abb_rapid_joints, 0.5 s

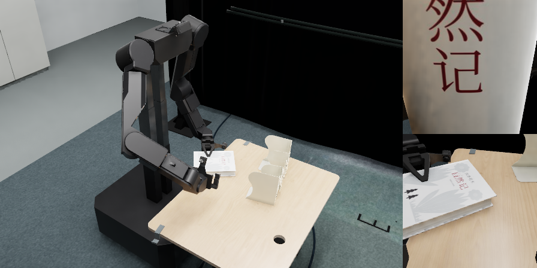R joints -32 35 61 -59 13 57 -52, 451 -144 150, -15 93 -32, 99 17 2, 97. L joints -15 -1 2 45 79 -55 -46, 304 70 33, 59 -79 -15, 8 -12 99, 39. Torso joints 60. Base. Camera 1178 -1234 1259, -48 67 -56, 82 58 0
T_ROB_R: MoveAbsJ [-32.1,34.9,61.1,-59.2,13.4,56.6,-51.5], vmax, fine, tool0;
T_ROB_R: g_MoveTo 97.2;
T_ROB_L: MoveAbsJ [-15.0,-0.7,1.7,44.7,79.3,-55.3,-45.5], vmax, fine, tool0;
T_ROB_L: g_MoveTo 39.2;
Set_torso [60.0];
Set_base [0.0,0.0,0.0];

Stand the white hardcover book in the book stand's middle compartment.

T_ROB_R: MoveAbsJ [-32.1,34.9,61.1,-59.2,13.4,56.6,-51.3], vmax, fine, tool0;
T_ROB_R: g_MoveTo 98.1;
T_ROB_L: MoveAbsJ [-15.0,-0.7,1.2,43.9,80.0,-56.0,-45.9], vmax, fine, tool0;
T_ROB_L: g_MoveTo 0.0;
